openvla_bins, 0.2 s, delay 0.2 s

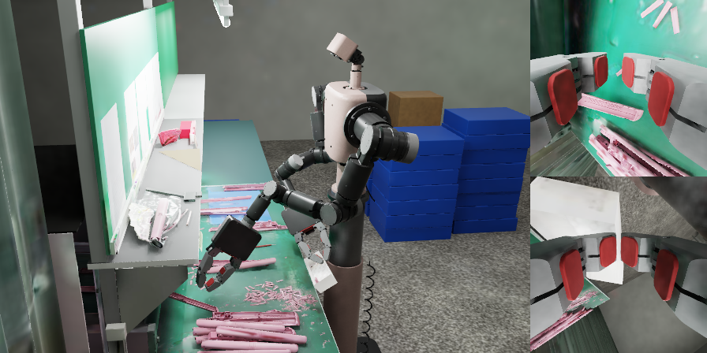R 234 339 2021, 40 83 -38, 87 -47 -11, 9. L -216 385 1785, -57 82 6, 74 49 46, 24. Camera 1027, 0 -94 -34

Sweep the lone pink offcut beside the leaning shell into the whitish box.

128 128 128 128 128 128 21 121 131 123 128 132 127 67
